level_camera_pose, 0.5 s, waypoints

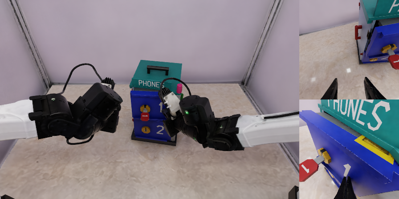R 55 467 481, -48 36 80, 80 -20 57, 0. L -129 426 435, 10 58 81, 98 8 -18, 45. Camera 664, 0 65 76, 100 0 0
R514617370452536580580480557000 L468607359510558581598508482045

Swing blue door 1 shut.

R512609373452528584584486552000 L468607359510558581598508482046
